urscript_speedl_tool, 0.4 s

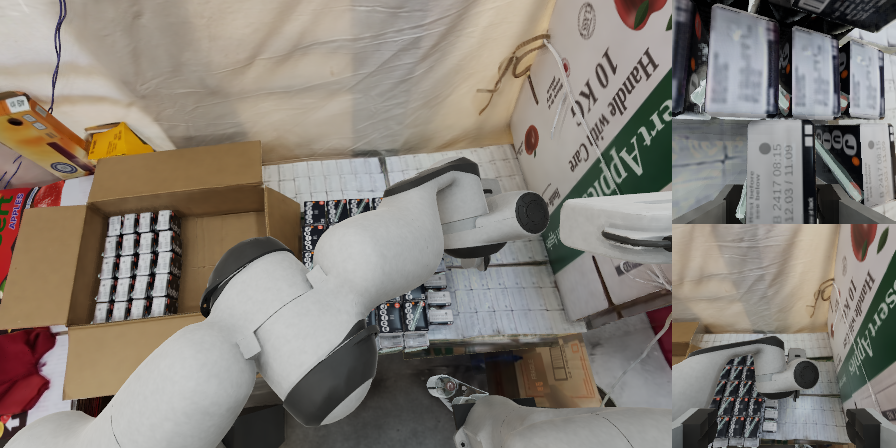R 271 299 149, -5 83 55, 100 0 8, 78. L 293 809 355, -10 94 33, -3 -34 94, 38. Camera 859, 0 91 41, 100 0 0

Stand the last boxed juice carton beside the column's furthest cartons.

speedl(in_tool([0.000, 0.000, 0.000, 0.00, 0.00, 0.00]), a=5) # right
rq_move(0) # right
speedl(in_tool([0.002, 0.002, -0.007, 0.00, 0.00, 0.00]), a=5) # left
rq_move(124) # left
